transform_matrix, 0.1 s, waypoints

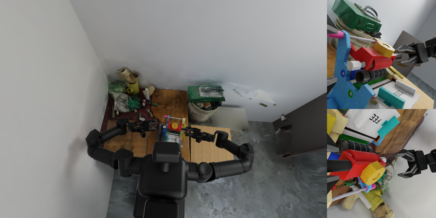R 360 -171 217, 34 88 -32, 77 -7 64, 35. L 381 96 226, 30 -91 -28, -57 6 -82, 63. Camera -85 14 1424, 47 2 -88, 9 -100 2
right matrix: -0.543 0.767 0.343 0.360 0.462 -0.069 0.884 -0.171 0.702 0.638 -0.316 0.217; gripper: 0.035
left matrix: -0.763 -0.571 0.303 0.381 -0.408 0.062 -0.911 0.096 0.501 -0.819 -0.280 0.226; gripper: 0.063

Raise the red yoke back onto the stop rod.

right matrix: -0.541 0.765 0.349 0.363 0.464 -0.075 0.883 -0.172 0.701 0.640 -0.314 0.218; gripper: 0.022
left matrix: -0.761 -0.574 0.304 0.381 -0.409 0.060 -0.911 0.097 0.504 -0.817 -0.280 0.226; gripper: 0.064
